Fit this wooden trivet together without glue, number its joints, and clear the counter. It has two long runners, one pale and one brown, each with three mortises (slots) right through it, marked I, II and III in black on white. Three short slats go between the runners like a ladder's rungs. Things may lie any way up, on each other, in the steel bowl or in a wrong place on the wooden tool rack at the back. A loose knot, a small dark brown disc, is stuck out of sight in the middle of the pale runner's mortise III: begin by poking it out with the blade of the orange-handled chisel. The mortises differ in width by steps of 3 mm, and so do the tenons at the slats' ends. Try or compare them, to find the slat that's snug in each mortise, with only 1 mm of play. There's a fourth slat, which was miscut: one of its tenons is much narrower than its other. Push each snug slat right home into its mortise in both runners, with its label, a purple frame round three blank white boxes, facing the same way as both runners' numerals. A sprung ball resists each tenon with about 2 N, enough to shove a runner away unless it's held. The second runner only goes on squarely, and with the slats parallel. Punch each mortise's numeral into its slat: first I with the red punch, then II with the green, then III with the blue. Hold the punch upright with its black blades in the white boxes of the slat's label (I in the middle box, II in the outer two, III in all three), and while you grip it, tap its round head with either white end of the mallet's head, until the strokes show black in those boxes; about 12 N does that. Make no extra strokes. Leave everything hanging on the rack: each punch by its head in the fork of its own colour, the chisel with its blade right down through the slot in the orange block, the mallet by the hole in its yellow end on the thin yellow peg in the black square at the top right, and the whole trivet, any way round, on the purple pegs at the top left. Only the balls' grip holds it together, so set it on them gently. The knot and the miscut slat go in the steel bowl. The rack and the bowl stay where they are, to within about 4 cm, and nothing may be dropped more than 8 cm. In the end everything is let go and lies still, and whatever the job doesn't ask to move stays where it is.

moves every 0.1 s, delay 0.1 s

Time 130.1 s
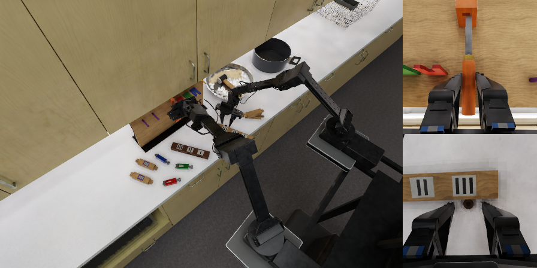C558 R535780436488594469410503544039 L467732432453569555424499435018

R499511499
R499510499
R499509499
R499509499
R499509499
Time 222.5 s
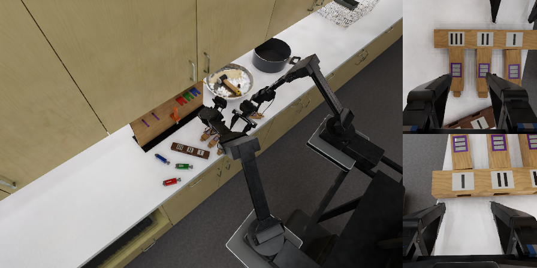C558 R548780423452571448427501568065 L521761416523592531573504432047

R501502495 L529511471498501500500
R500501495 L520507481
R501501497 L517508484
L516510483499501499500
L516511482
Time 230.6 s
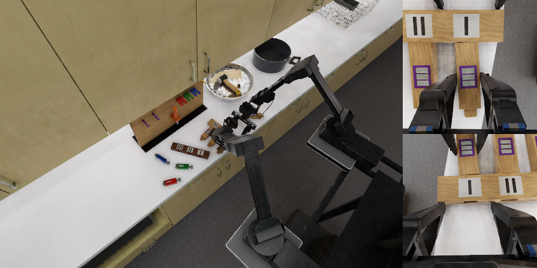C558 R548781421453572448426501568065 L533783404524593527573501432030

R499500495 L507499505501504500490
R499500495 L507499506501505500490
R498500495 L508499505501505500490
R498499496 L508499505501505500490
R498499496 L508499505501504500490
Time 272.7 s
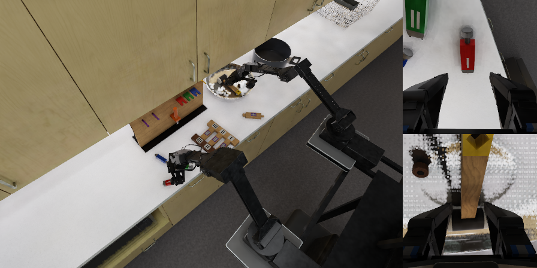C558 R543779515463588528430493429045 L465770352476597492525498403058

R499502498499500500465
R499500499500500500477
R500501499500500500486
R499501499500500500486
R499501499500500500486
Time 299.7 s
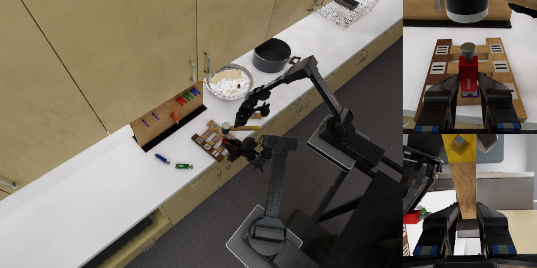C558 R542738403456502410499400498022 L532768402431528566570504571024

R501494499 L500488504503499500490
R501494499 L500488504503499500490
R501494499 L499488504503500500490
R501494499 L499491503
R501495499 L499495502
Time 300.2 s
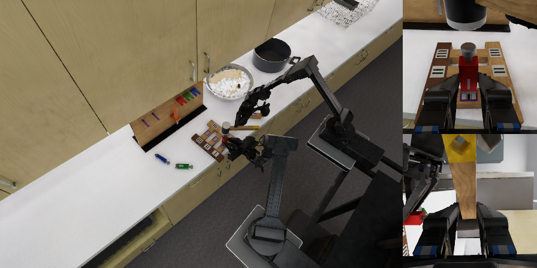C558 R542737403456502410499400498022 L532766402431527567570503571024

R500497499 L499497501
hold
L499498500
hold
hold
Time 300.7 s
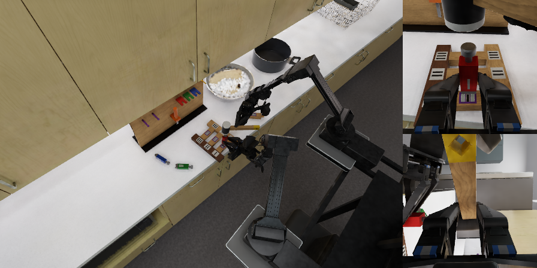C558 R543736403456502410499400498022 L532765403431527567570503571024

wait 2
R509499503
R518498504501500500490
R530496507502501499490
R537495510502502499490
R532496510
R533498507502501499490
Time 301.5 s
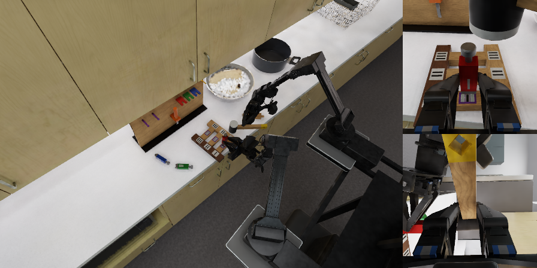C558 R554733404456504410497400497022 L532765403431527567570503571024

R538499502
R540499501
R541503500
R542507498
R540509496
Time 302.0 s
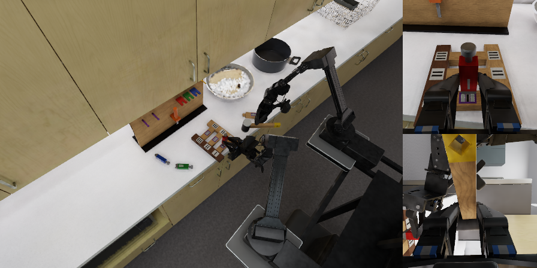C558 R568732403456505410498400496022 L532765403431527567570503571024

R541510493499500500490
R542509490
R534507492
R527505492498500500490 L493498508501500499490
R525504491497500500490 L486496516501500498490
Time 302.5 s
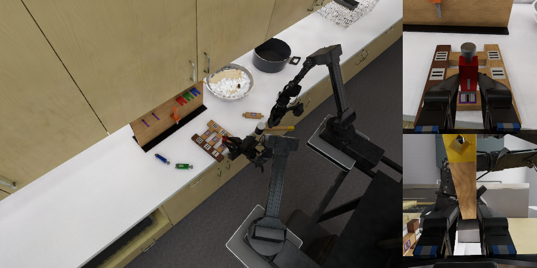C558 R583734400456504410499400496022 L532765403431527567570503571024

R518504494 L477492525501501497490
R511504497 L472489530501501497490
R506504499 L473487530501502497490
R505504498 L472485529502502498490
R505504498 L471482529502502499490
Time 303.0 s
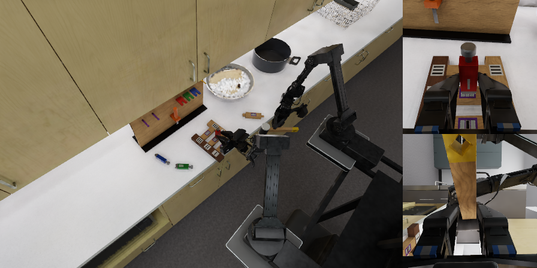C558 R587734399456502410500400497022 L522763411433530568571499570024

R504504499 L469480529502502499490
R502503499 L477483523
R501501499 L475481521501502500490
L473478522501503501490
L467474524502503502490
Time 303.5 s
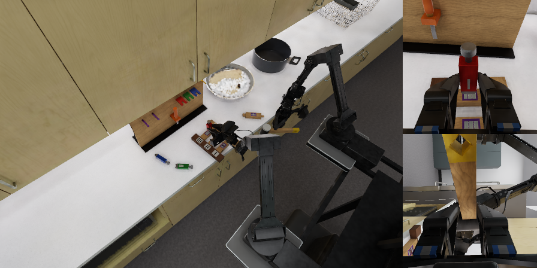C558 R588735399456502410499400498022 L511758420435531569573498569024

L472478518502502502490
L472476517502502502490
L472476517501502503490
L471473517502502503490
L473475515502502503490
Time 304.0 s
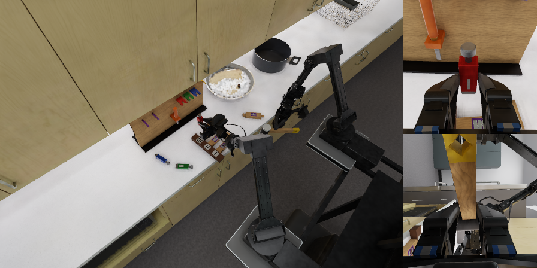C558 R588735399456502410499400499022 L498752425436530571574500567024

L476478513502501502490
L482480514502501502490
L486481514502501502490
L487483512502501502490
L489483511502501502490
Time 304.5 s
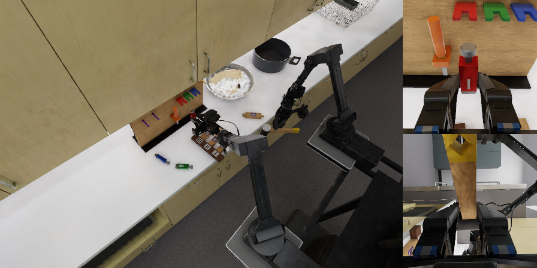C558 R588735399456502410499400499022 L491749428437530571575501566024

L490487509
L490488510
L491489511
L491490511
L494493509
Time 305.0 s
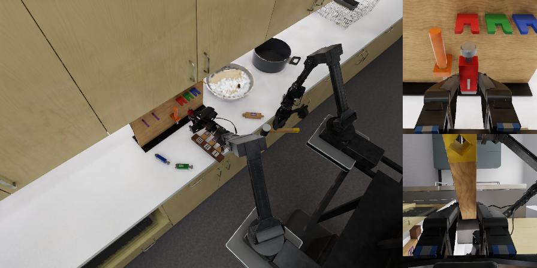C558 R588735399456502410499400499022 L488746430437529572575501566024

L495496506
L496498504
L496499503
L496499503
L497500503
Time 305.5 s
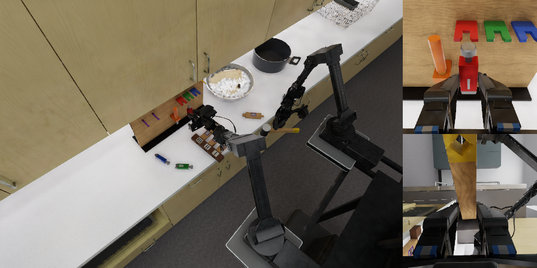C558 R588735399456502410499400499022 L487744432437528572575501566024

L499502501
L500502500
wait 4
L499500501
L497500502
L496500504500501501490
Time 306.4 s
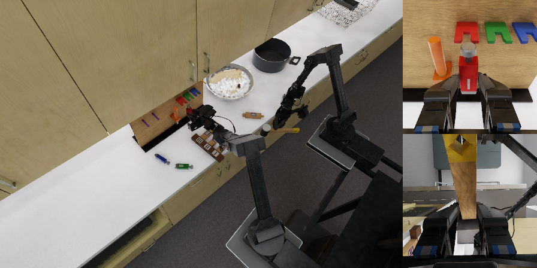C558 R588735399456502410499400499022 L486744432437528572575501566024

L493499504
L493499503
L494499502500500501490
L496499502
L498499502
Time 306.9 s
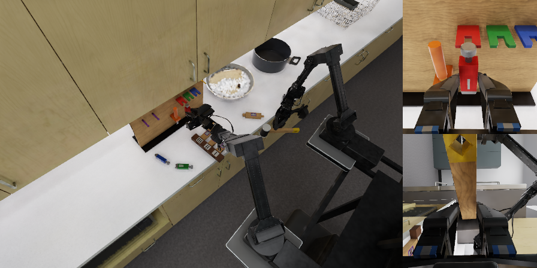C558 R588735399456502410499400499022 L484744434437527573576502565024

hold
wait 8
L499500501
L498500502
L497500502
L498501502
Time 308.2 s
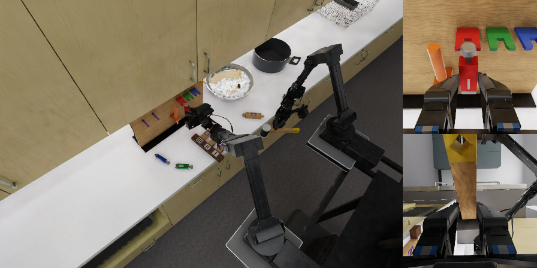C558 R588735399456502410499400499022 L484744435437526573576502565024

L497500502
L497500502
L497499502
L496500502
L496499502
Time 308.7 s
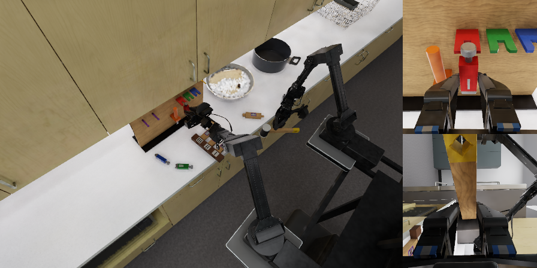C558 R588735398456502410499400499022 L483744436437526573576502565024

L495499504
L494498505
L495500504
L495500505
L495500506
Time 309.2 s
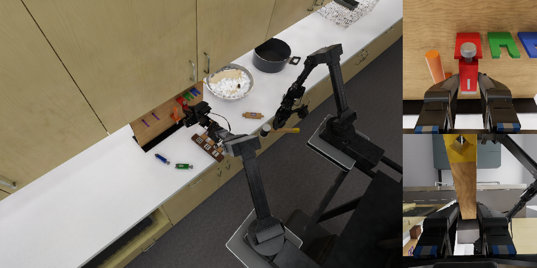C558 R588735398456502410499400499022 L481744438437526573576502565024

L495500504
L495499505
L494501505
L495499504
L498501503
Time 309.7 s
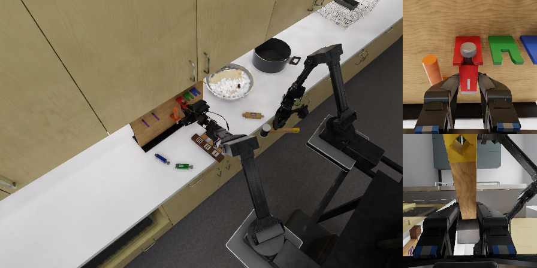C558 R588735398456502410499400499022 L479744440437527573576502565024

L499501502
hold
hold
hold
hold
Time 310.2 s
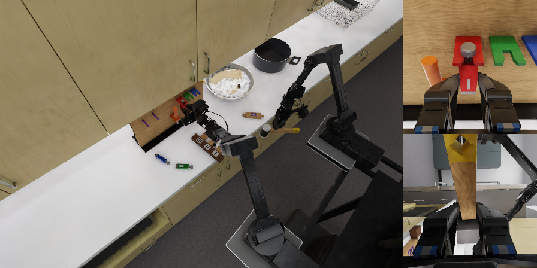C558 R588735398456502410499400499022 L478745440437527573576502565024

hold
hold
L500499500500499500514
L501499500500500500512
L501499500500500500508
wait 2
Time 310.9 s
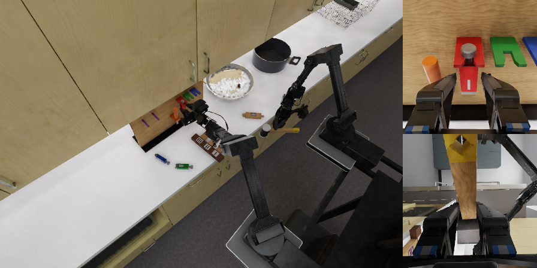C558 R588735398456502410499400499022 L478744440436526573576502565035

hold
L505499495
L510498490
L516493483
L521485481500502502500
L522487486495506504523
L519494491491509505523
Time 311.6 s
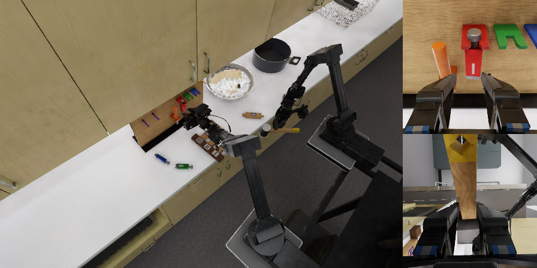C558 R588735398456502410499400499022 L482745434436528572576504565039

L515501495487512507514
L511504497484513508500
L508506497483513508500
L504506496484512508500
L501508493485512508500
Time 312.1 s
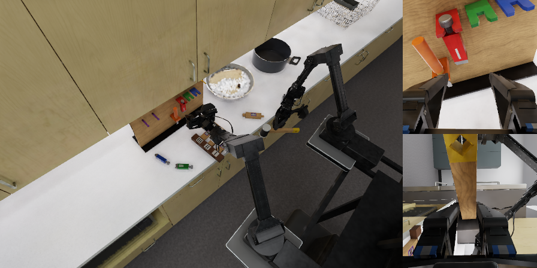C558 R588735398456502410499400499022 L488749432447538576585525547058

L502508492484513508500
L502508490484514508500
L502508489484514508500
L501508488484513508500
L500507488485512508500
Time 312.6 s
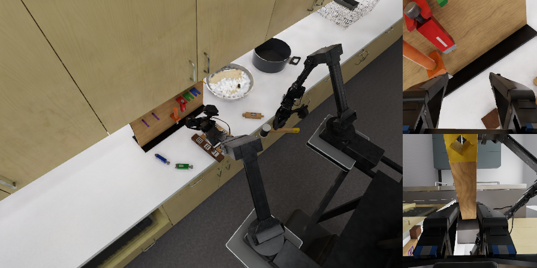C558 R588735398456502410499400499022 L490755428457551575587545519058

L501507487485513508500
L500508485484513508500
L499507483484514508500
L499508482484513507500
L498507481485513507500
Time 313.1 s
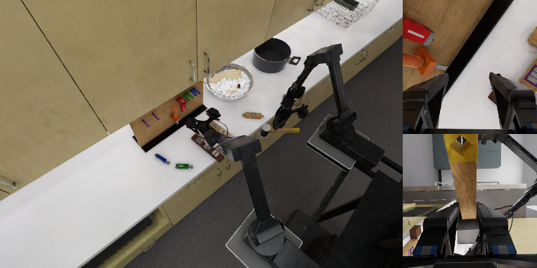C558 R588735398456502410499400499022 L491761422466564569581557488058

L498507481485513507500
L497506480485513507500
L497507478484514507500
L496507476484514507500
L496507475484514507500
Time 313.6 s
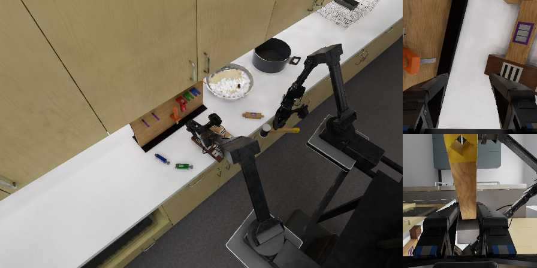C558 R588735398456502410499400499022 L491765414472576559568559456058

L495506474484513506500
L495505475485512506500
L495505473485513506500
L495505472484514506500
L494504470483514505500
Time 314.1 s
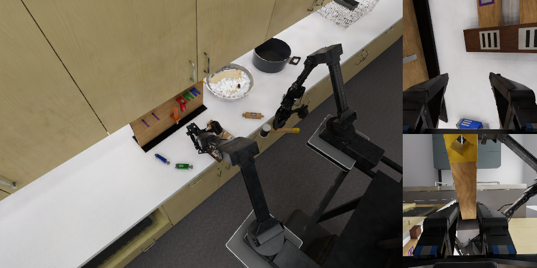C558 R588735398456502410499400499022 L489769404476586546548551429058

L493503469483514505500
L493503469484513504500
L492502470484512504500
L492502468483513504500
L492501466483514504500
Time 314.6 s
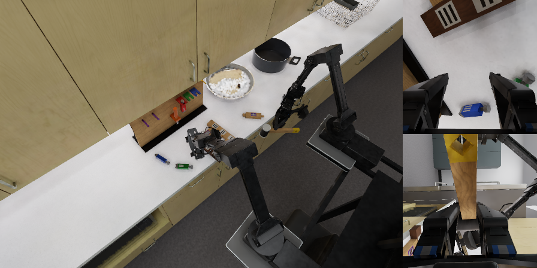C558 R588735398456502410499400499022 L486771393477593529526534410058

L491499466483513504500
L491498468484512503500
L494498475488509502500
L495498479490507501500
L496498480491506501500
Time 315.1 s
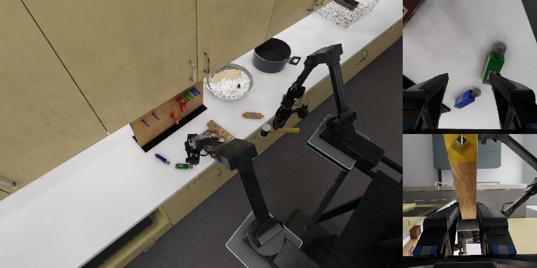C558 R588735398456502410499400499022 L483772382476596513506515401058

L496498482492505501500
L497498484493503501500
L497498487495503500500
L498498486495503500500
L497497486495502500500
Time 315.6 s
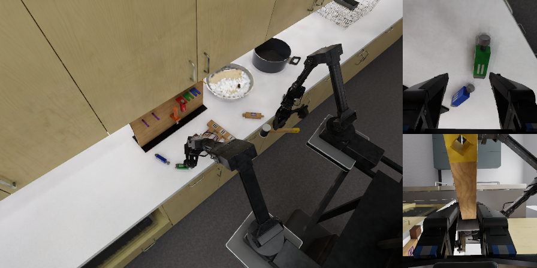C558 R588735398456502410499400499022 L482772377475597506498505400058

L497497486494502500500
L499498489495502500500
L499499491497501500500
L499498494
L500498495
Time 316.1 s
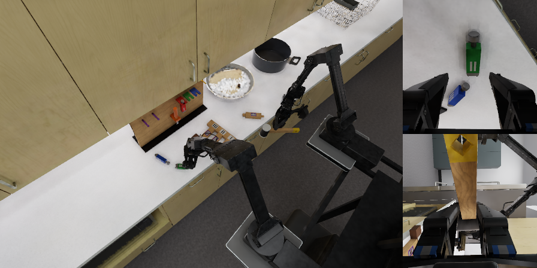C558 R588735398456502410499400499022 L481771375475597502494500400058

L500498495
L500498495
L500499496
L500499496
L500499498
hold
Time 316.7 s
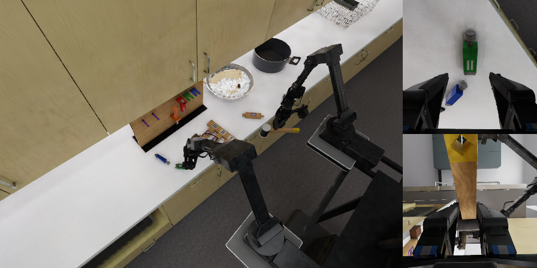C558 R588735398456502410499400499022 L481771373475597501494500400058

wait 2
L500512498499500499500
L500522495498500499500
L500522494
L499525495
L498525497499499499500
L496525498
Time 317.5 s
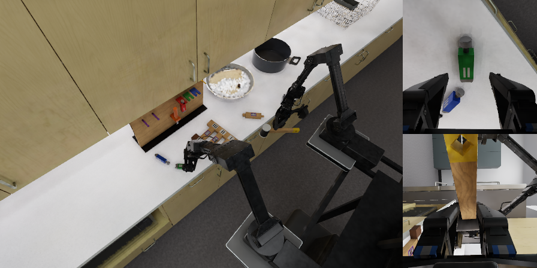C558 R588735398456502410499400499022 L481776372475597500494498400058

L497518499
L497516500
L497515501
L497516501
L496515500
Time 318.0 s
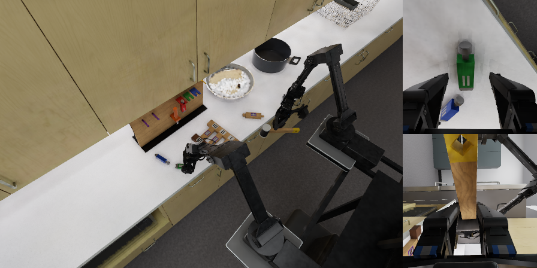C558 R588735398456502410499400499022 L479781372476597500494498400058

L498513500
L497510501500499500500
L495507503501499501500
L496506503
L497506501
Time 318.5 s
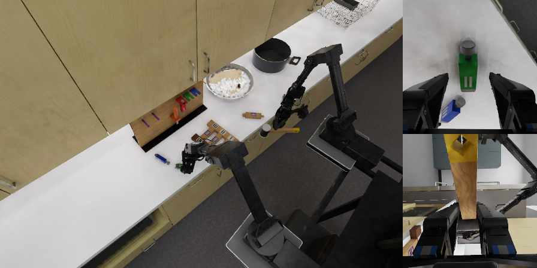C558 R588735398456502410499400499022 L478782373475597500494499400058

L499507499
L500508499
L500508499
L500508499
L500505500
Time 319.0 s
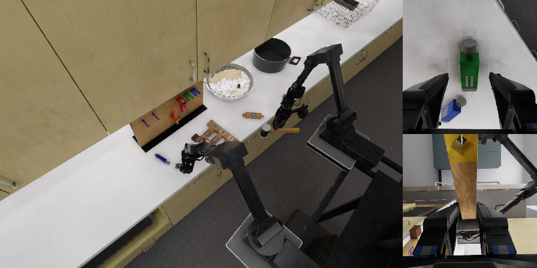C558 R588735398456502410499400499022 L477783373475597500495499400058

L500503499500500500460
L500502500500500500460
L501501500500500500465
L501501500500500500485
L501501499500500500487
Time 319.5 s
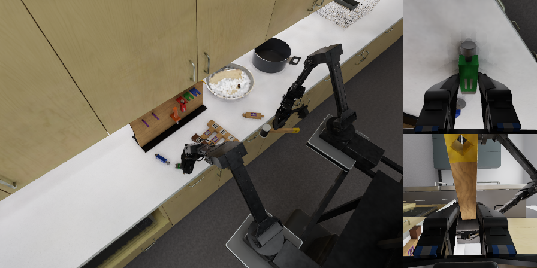C558 R588735398456502410499400499022 L477784373475597500495499400024

L500500500500500500487
L500500500500500500487
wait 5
L500493500
L500487500
L501477502501500499490
L502468504502499500490
L506466515507496499490
L513471522511494498490
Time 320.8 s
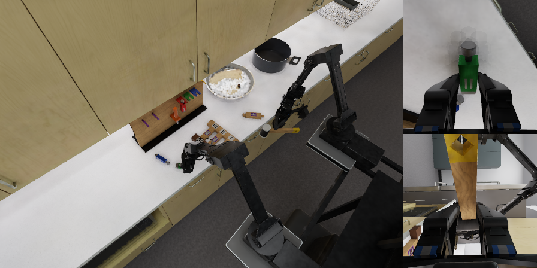C558 R588735398456502410499400499022 L478780373476597500497499400024

L522479531515491497490
L527483538519490496490
L521486531514493497490
L520485530514492497490
L520484531515490496490
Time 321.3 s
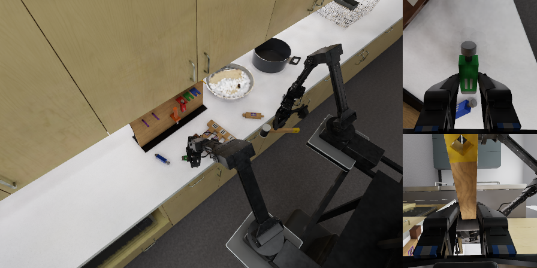C558 R588735398456502410499400499022 L486776382481597515511517402024

L524482536518488495490
L527480538519487495490
L527479538520486495490
L525477537520485494490
L523476535519485494490
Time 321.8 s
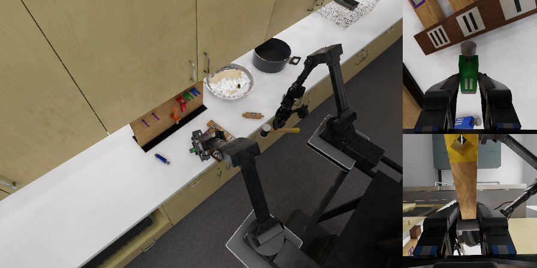C558 R588735398456502410499400499022 L496774394484593533533537413024

L521475532518485494490
L520474531517485494490
L519474530518484494490
L519473529518484494490
L518472527518484494490
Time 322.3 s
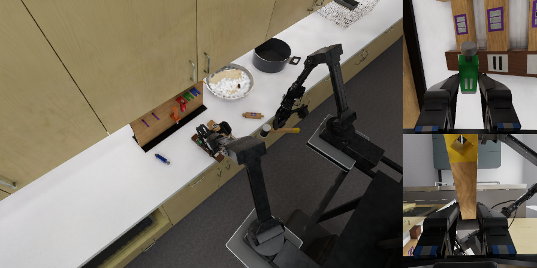C558 R588735398456502410499400499022 L504769405483585549556550434024

L516472524517484494490
L515473522516484494490
L514474521516484494490
L512475519517483493490
L511479518516483494490
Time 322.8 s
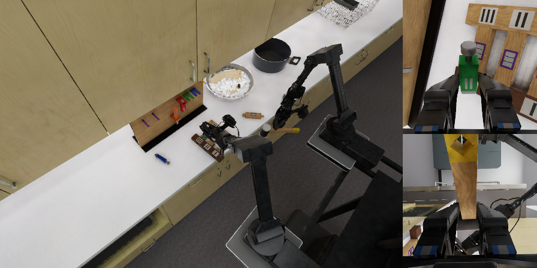C558 R588735398456502410499400499022 L510764412477576561575554462024

L509484516515484495490
L509489514516483494490
L510496511515482494490
L510502508515483494490
L510503506515483494490
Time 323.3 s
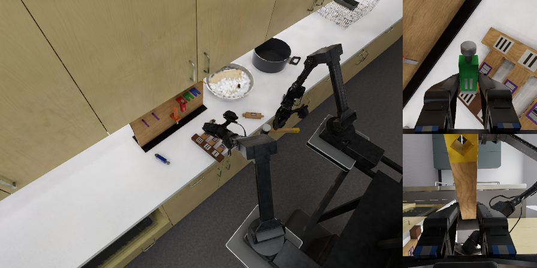C558 R588735398456502410499400499022 L513761418466564568587550496024

L509502504515484494490
L509502503514485495490
L508502501514485495490
L509502500515485495490
L509501498516485496490
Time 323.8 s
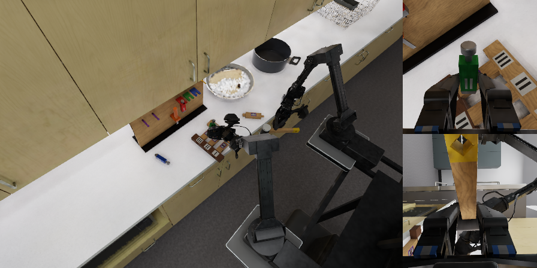C558 R588735398456502410499400499022 L515764419453553570588538529024

L509500496517485496490
L510499495517486496490
L509499493516487497490
L509498492515489498490
L508498492514490498490
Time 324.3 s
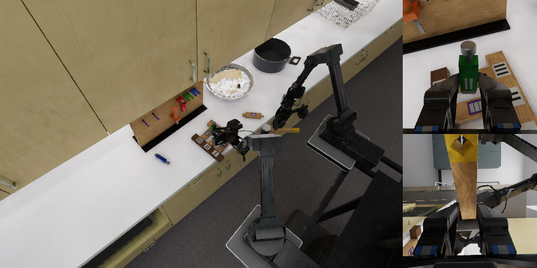C558 R588735398456502410499400499022 L517765417440540569580520557024

L508496493513492499490
L507497493511493500490
L507498493511494500490
L507500493510494500490
L507499496507497501490
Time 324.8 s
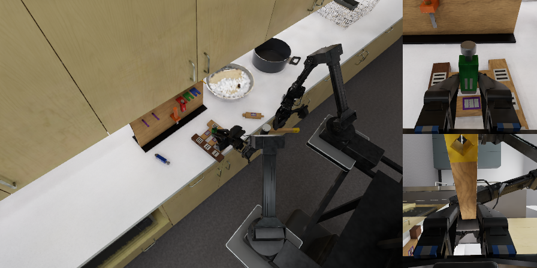C558 R588735398456502410499400499022 L519765414432530567571506570024

L505498499503499501490
L505496501
L504496502
L504496502
L504496502
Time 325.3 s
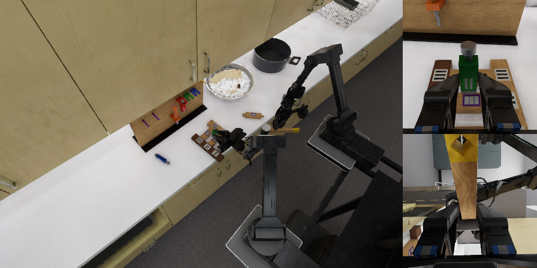C558 R588735398456502410499400499022 L519765413430528566569503572024

L503496502
L503497502
L501498501
L501498501
L500498501
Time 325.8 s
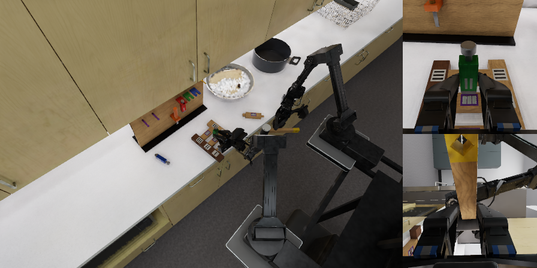C558 R588735398456502410499400499022 L520765413431527567570503571024

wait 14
L500504499502499500490
L501509498503498500490
R493503504 L501512498
R485506508502501499490 L501518497
R473508513 L500515497
R465509515503501498490 L499512496
